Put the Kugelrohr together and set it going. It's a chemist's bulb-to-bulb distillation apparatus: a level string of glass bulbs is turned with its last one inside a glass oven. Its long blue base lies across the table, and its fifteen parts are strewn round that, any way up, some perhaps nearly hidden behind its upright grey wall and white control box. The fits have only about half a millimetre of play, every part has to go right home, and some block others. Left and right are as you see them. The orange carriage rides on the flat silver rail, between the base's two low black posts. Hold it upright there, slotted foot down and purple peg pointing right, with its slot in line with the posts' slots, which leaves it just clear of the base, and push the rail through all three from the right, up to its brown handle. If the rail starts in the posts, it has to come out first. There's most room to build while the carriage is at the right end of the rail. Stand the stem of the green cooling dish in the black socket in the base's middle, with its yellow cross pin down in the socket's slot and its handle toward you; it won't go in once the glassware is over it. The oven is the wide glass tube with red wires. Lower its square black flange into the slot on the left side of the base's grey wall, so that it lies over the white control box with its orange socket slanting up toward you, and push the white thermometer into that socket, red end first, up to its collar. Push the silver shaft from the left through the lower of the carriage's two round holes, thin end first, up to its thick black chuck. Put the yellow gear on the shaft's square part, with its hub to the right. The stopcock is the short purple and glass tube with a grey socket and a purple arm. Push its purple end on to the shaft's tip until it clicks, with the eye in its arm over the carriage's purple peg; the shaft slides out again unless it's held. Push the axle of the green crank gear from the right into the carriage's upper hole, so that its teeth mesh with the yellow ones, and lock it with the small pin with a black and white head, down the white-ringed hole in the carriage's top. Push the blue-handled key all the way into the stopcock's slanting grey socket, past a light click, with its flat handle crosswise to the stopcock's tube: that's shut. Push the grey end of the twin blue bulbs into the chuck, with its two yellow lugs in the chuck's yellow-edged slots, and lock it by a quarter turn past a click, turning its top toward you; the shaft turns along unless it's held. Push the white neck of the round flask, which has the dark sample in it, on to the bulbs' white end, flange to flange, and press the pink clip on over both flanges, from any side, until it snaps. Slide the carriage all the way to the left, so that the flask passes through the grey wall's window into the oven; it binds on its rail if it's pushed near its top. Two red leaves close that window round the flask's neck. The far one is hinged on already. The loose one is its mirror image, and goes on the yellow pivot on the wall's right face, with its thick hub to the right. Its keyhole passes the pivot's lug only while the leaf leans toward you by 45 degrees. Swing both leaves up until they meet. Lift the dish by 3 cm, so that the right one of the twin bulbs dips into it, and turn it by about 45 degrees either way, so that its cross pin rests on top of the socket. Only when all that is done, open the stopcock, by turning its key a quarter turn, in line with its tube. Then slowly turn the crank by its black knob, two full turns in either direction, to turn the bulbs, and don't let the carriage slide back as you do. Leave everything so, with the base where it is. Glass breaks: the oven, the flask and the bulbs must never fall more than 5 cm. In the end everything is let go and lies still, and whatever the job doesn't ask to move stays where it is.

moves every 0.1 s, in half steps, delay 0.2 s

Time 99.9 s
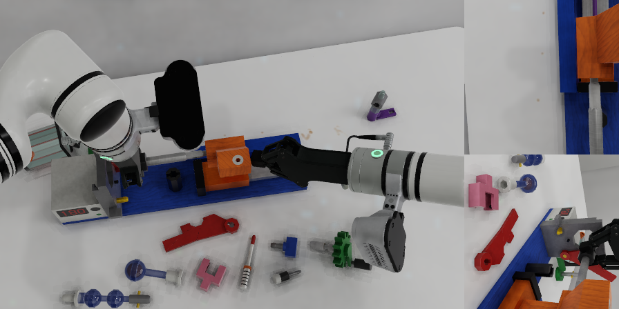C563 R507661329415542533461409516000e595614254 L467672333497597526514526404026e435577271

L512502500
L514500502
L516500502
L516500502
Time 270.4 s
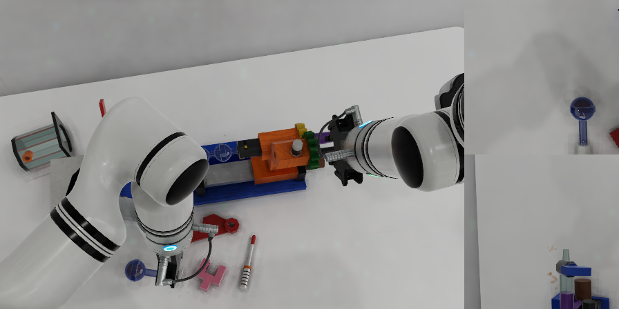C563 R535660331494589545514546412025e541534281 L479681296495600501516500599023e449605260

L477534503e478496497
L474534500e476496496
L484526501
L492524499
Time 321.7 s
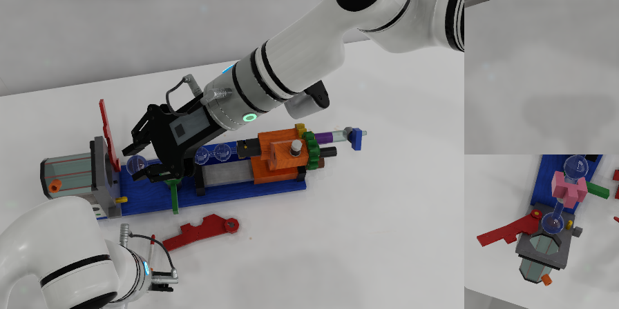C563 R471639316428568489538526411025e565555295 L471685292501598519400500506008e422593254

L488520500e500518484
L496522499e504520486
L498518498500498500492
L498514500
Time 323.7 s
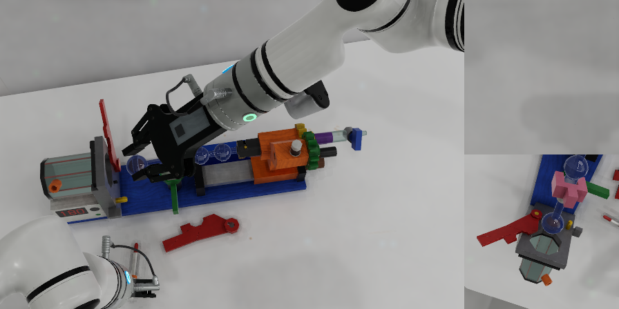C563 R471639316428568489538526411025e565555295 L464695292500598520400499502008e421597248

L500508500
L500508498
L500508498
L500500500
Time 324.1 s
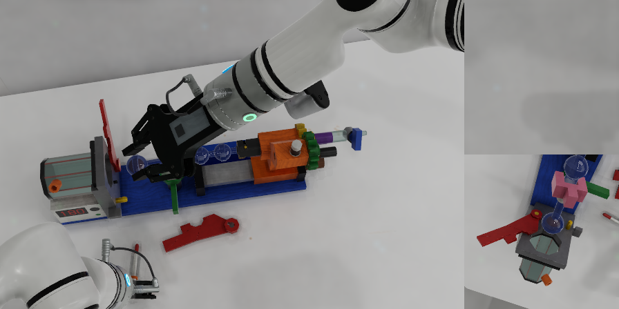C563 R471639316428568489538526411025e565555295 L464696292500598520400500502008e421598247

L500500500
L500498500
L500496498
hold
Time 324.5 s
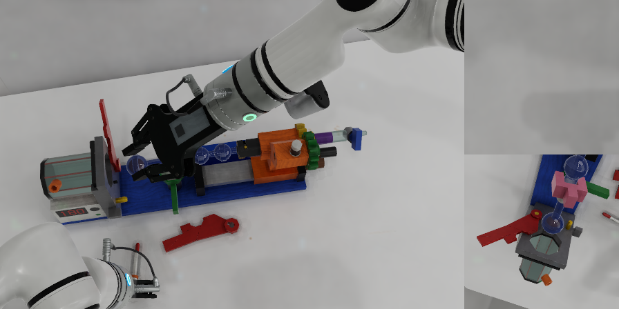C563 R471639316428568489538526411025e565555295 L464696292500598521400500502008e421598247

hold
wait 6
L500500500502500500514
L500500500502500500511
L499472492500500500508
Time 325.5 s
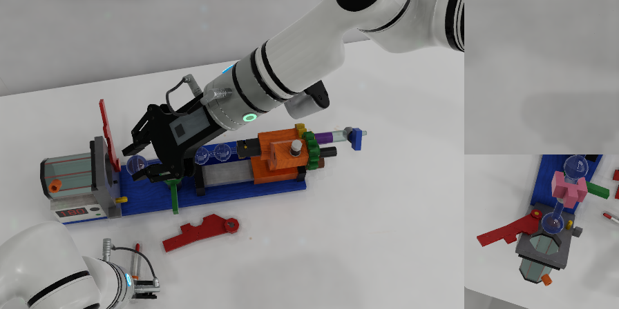C563 R471639316428568489538526411025e565555295 L464696292500598520400500502009e420598247

L498444486
L498440488514502500500
L494450489528500500500
L495468481532500501500
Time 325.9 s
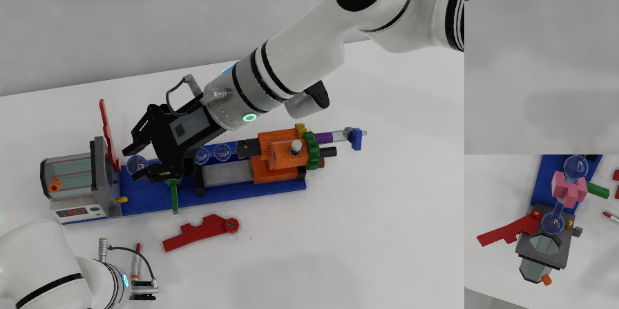C563 R471639316428568489538526411025e565555295 L465689290501597523400500502017e418596246

L497476483535500499500
L500478486535500499500
L498478488525502494500
L502488490515502494500e636612252
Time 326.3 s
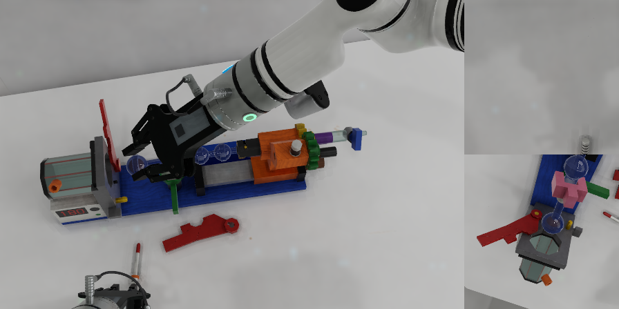C563 R471639316428568489538526411025e565555295 L464681288500589545400499503017e415600231

L497498493512496502500e761638229
L494500477519484497500e885590228
L476490474531478497500e822512269
L448490482526472502500e730476352
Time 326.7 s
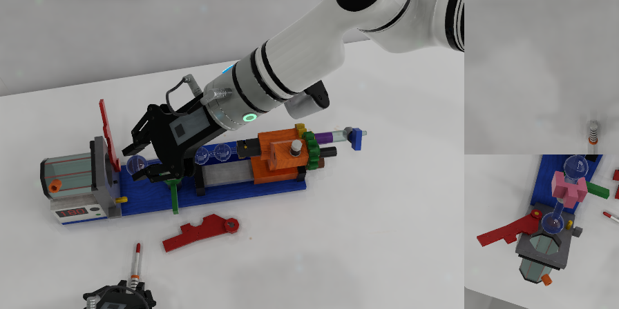C563 R471639316428568489538526411025e565555295 L469678288507583555401500513017e428611204

L437494486513474506500e635472428
L473502490502484498500
hold
hold
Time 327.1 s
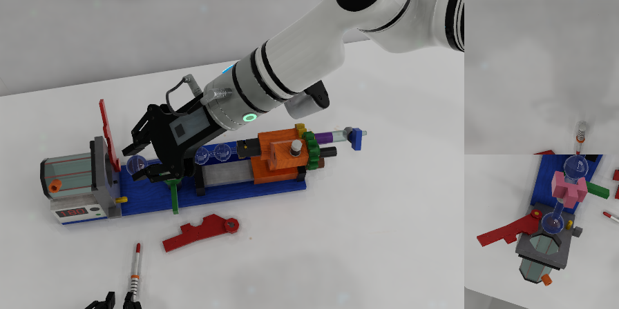C563 R471639316428568489538526411025e565555295 L464677285501576565400499503017e463612179

hold
hold
L500528502
L501554504
L501560504
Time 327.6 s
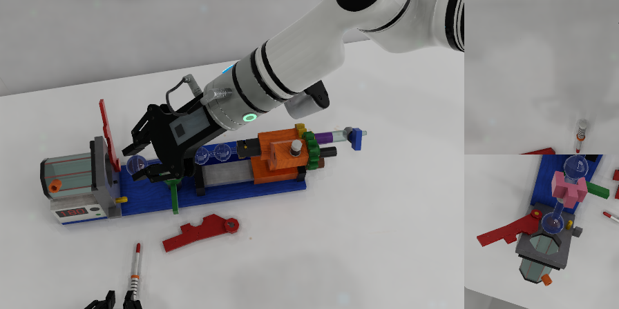C563 R471639316428568489538526411025e565555295 L464678286501575566400500502017e463612178

L501538506
L500526512e518508513
L501522518e520510517
L503520521502498498500
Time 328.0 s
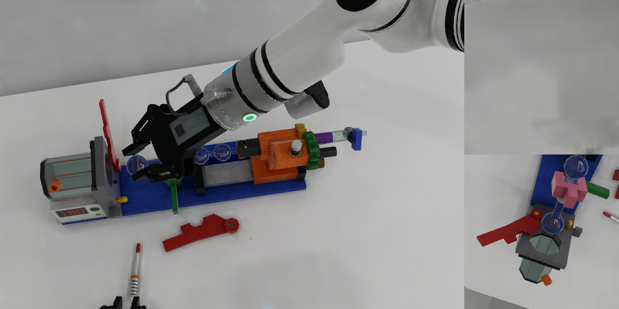C563 R471639316428568489538526411025e565555295 L464688286501576565400500502017e463613180

L501516516
L500512512
L500510512
L499504508
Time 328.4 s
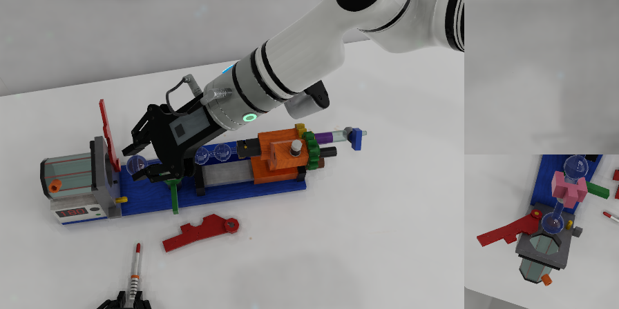C563 R471639316428568489538526411025e565555295 L464693289501575566400500502017e465615183

L499506508
L498508510
L500508512
L500504510
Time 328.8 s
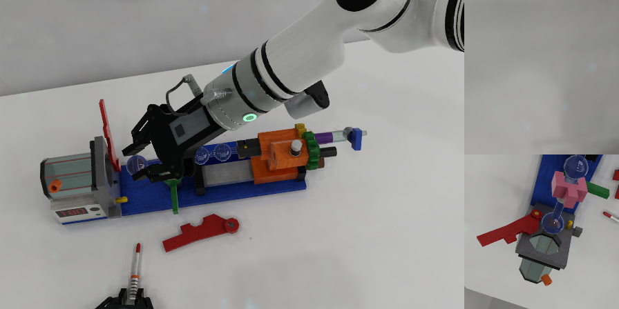C563 R471639316428568489538526411025e565555295 L464694290501575566400500502017e465616185

L499500506502500500482
L497498504502500500482
L498500502500500500492
L498502500500500502493
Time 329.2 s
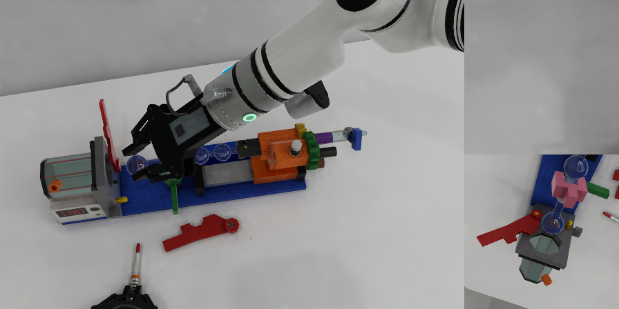C563 R471639316428568489538526411025e565555295 L465695292501575566400500502008e465617186

L498500500500500502493
L500500500500500500493
hold
hold
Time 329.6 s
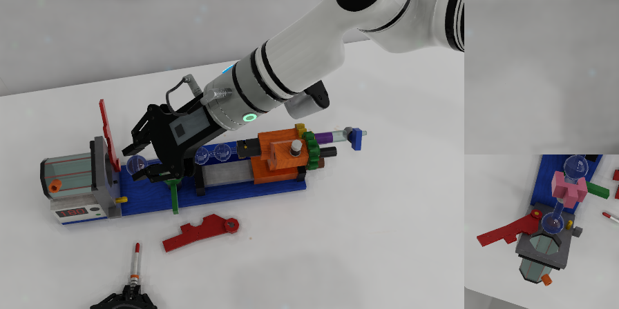C563 R471639316428568489538526411025e565555295 L464695292501575566400499502008e465617186

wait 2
R500500502 L500470500
L498440500
L498454500
L490458498490500500493
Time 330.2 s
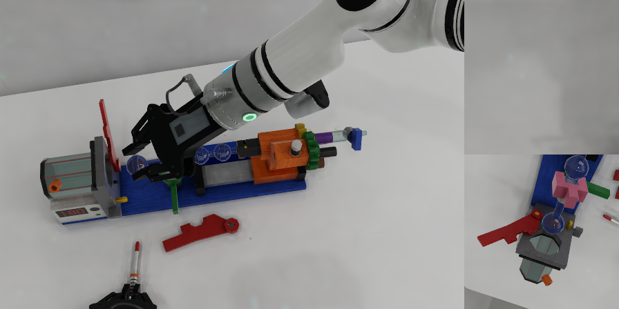C563 R471639317428568490538526411025e565555295 L464691292501575566400500502008e465617186

L484446500482498499493
L483430516488498500493
L484436514482500499493e449532583
L476434512476500500493e431532619
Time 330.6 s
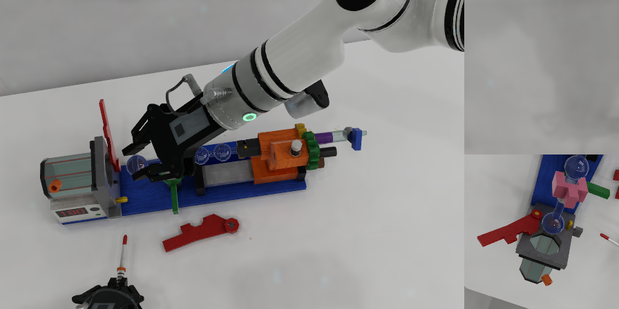C563 R471639317428568489538526411025e565555295 L461681291500580560400500501008e464619191

L483436518482504501493
L486438522480504501493
L477438521474500500493e429480659
L486448522482502501493e432470621
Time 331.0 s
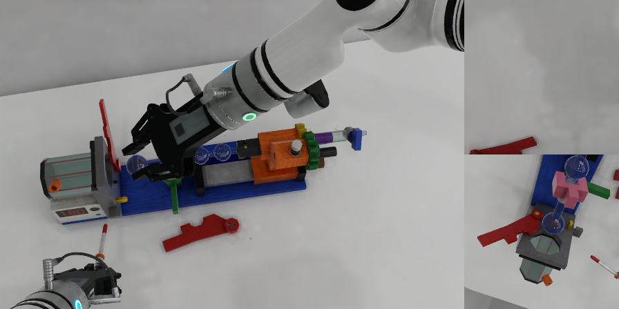C563 R471639317428568489538526411025e565555295 L456669293500589546400500499008e454623211

R492504472495510507500 L478456527479500503493
R483506443489518517500 L467460527472494500493
R491506452492512513500 L480466527482498501493e459450581
R494506463492514513500 L480472527482496501493e457442568
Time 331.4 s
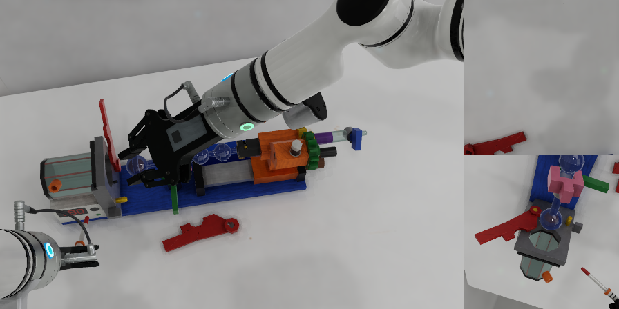C563 R469640313425565491533526409025e568556295 L451660296500596528400501495008e443617237

R485504453491520519500 L467474529474492500493
R493508452492514513500 L475474529484492501493
R491510454490514513500 L480476527482492501493
R484506447491518519500 L473476528472490498493e480414566
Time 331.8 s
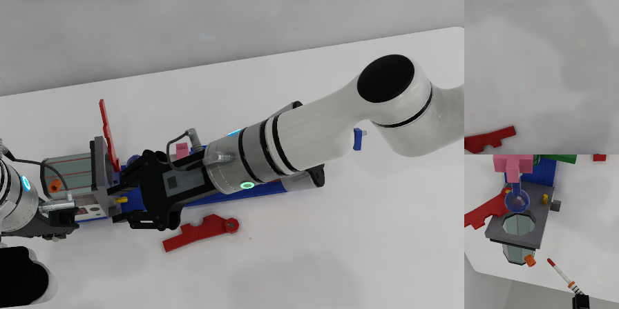C563 R467641302417556496521523405025e577564295 L446655301499599513400500490008e436605253

R490510448490512513500 L477476529482494499493e476428547
R491508454490512513500 L485484516
R488504460494516515500 L498496502
R488510448490514515500
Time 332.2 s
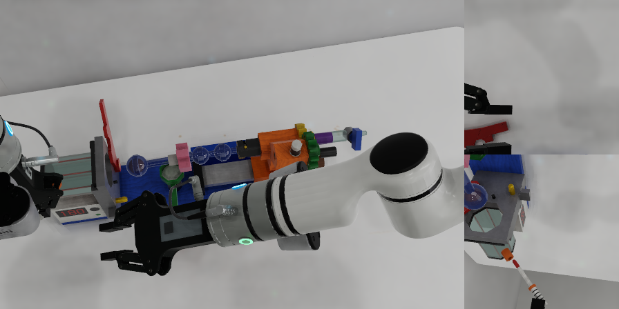C563 R464642293412547501509519402025e584578291 L442651306499600499401499486008e434593263

R492502472495508509500 Le483490495
R495502479495506505500 Le479488495
R493500481497508508500 L496500501
R492502474497506508500 L498502500
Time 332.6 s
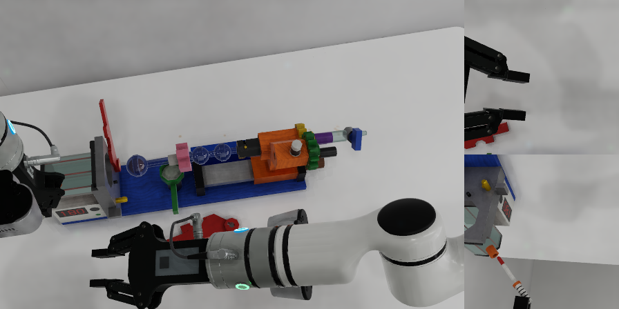C563 R462643286409540506500515401025e589592283 L443651306499600499401499486008e432592263

R495502481497506506500
R496500485497504506500
R496498485497504506500 Le477484494
R496498485497504504500 Le475482494
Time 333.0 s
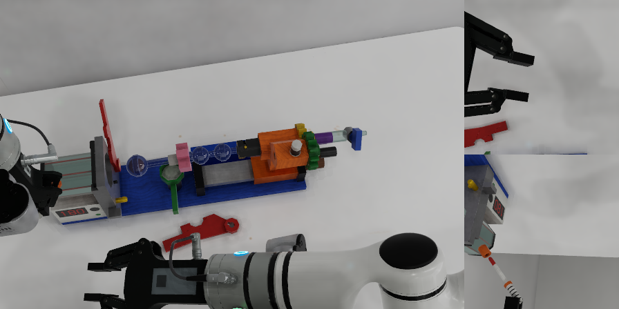C563 R461644282407536510495513401025e590600277 L442651306499600499401499486008e431591263

R494500485497504504500 L496498501
R496500489
R499500496
hold
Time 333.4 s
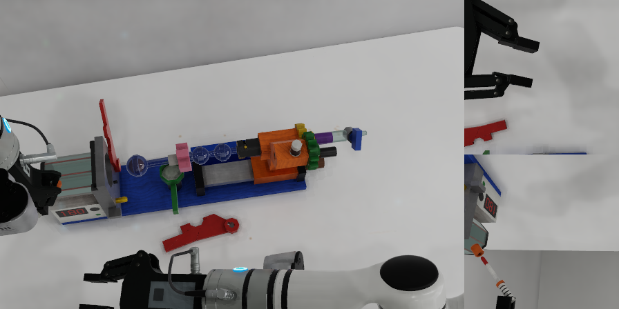C563 R460644279406534511492511401025e590604272 L442651306499600499401499486008e429589262

hold
hold
hold
hold
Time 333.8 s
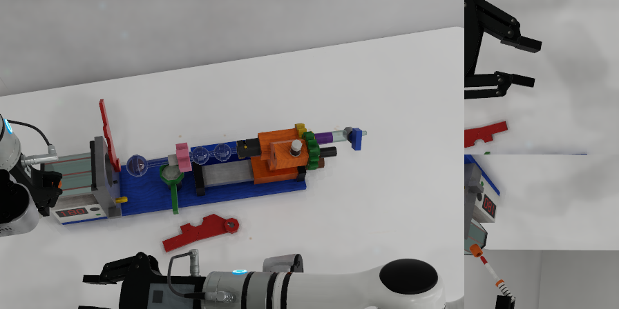C563 R460644279406533511492511401025e590605272 L442651306499600499401499486008e428589262

hold
L499502504502500500493
L497506506504500501493
L497504504
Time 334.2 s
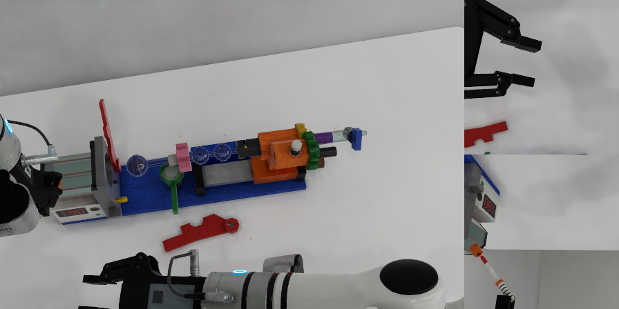C563 R460644279406533511492511401025e590605272 L442651306499600499401499486008e428589262

hold
L499504504
L499506508
L501508508e490488500
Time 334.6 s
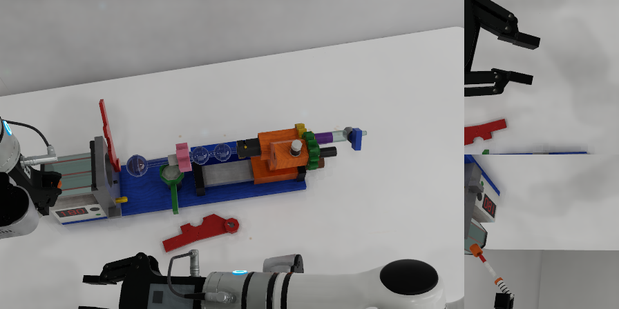C563 R460644279406533511492511401025e590605272 L442652307499600501401499486008e428589261

L501506508e488486500
L498506510
L498508512
L499504508
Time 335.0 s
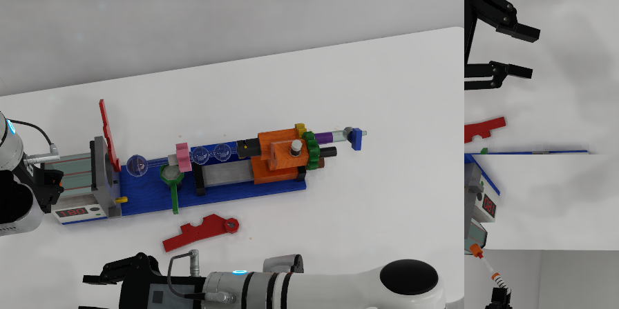C563 R460644279406533511492511401025e590605272 L442653308499600501401499485008e427588262

L499504508
L498508510
L498508512
L498508512
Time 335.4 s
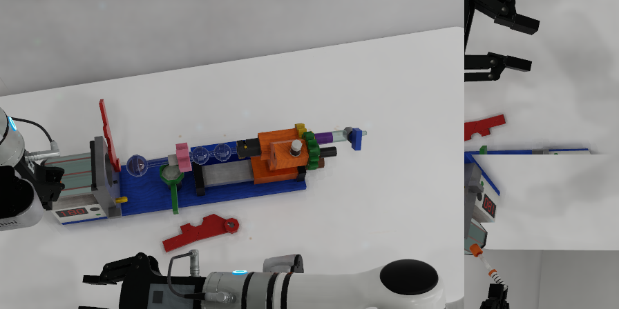C563 R460644279406533511492511401025e590605272 L441655310499600500401499485008e427587262

L498508512e498492502
L498508510e496494501
L498506510
L500508510
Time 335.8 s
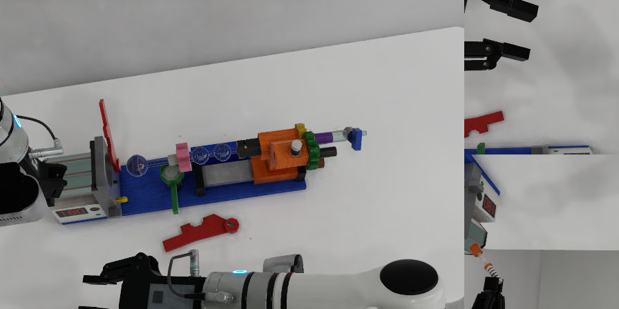C563 R460644279406533511492511401025e590605272 L441657312499600501401499486008e428587263

L500506510
L498506510
L498508512
L498508510
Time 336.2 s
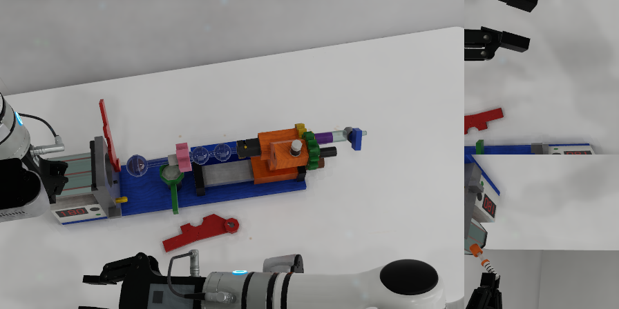C563 R460644279406533511492511401025e590605272 L441658313499600500401499485008e428586264

L500508510
L500508512
L500506510
L499504508
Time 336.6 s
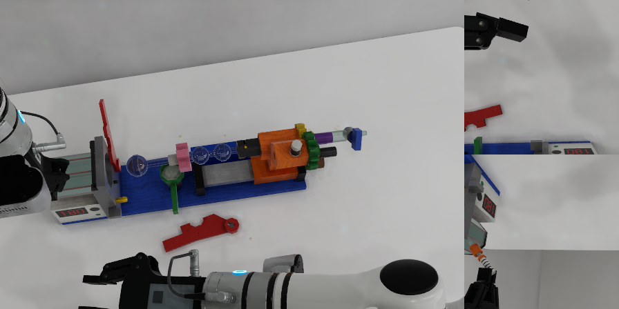C563 R460644279406533511492511401025e590605272 L441660315499600500401499485008e430586265

L498506510
L501504508
L501500504
L501500504
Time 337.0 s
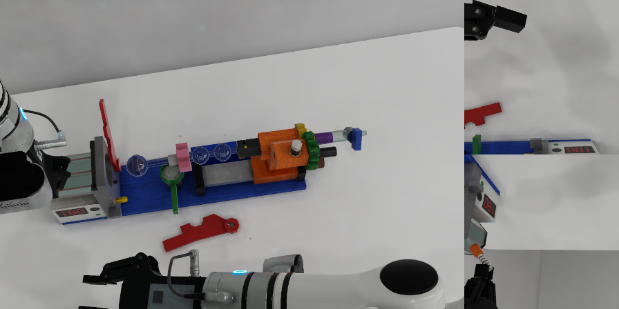C563 R460644279406533511492511401025e590605272 L440661316499600500401499485008e431585266

L501500504
L501500504
L501500504
L499500504
L499500504
R517518519496506487509 L500500502
R532534539490512474509 L500500500
R525524534495508481505
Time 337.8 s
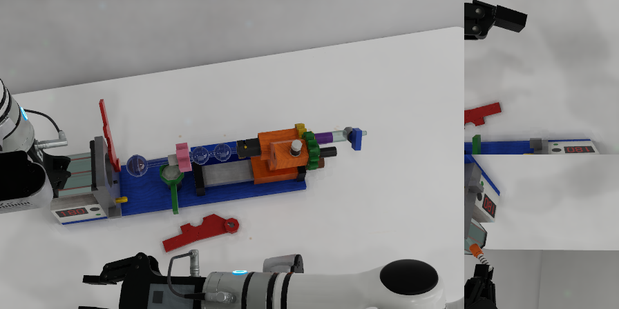C563 R460644279406533511492511401025e590605272 L440661316499600500401499485008e431585266

R527522533495506481500 L500500500500500500514
R537532538490510474500 L500500500500500500511
R527520533497506481500 L500500500500500500508
R526520530495506481500 L500484498
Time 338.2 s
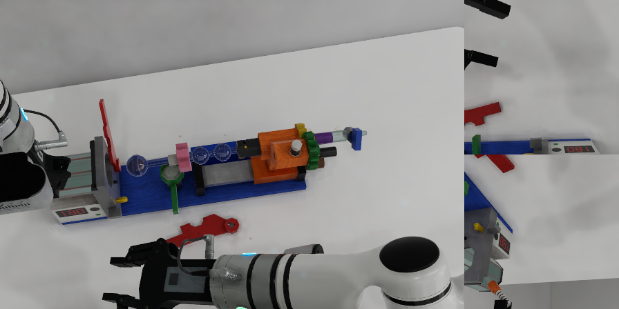C563 R466650285413548514487506401034e589596280 L440661316499600500401499486009e431586266

R537532538488510474500 L500470498
R525518534495508483500 L502476502
R528520539497508481500 L502466502
R538532540490510474500 L502448500
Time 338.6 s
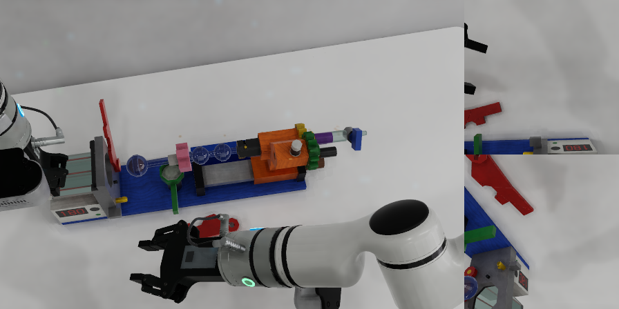C563 R473656292424564516481503402034e584582289 L440658316499600500401499486017e430584266

R524518538497508483500 L502460502
R521514536497508483500 L500484502
R536530540490512474500
R522514538495508483500
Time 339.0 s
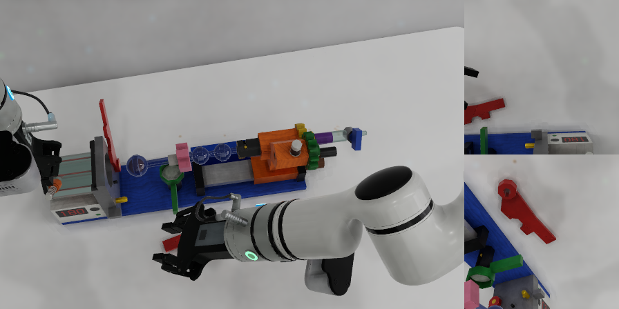C563 R479662299435575517476501403034e577572293 L440651316499600501401499486017e430581267

R519512535495506483500
R532528539490510476500e410426490
R515510537496508485500e439454490
R503506519495508491500
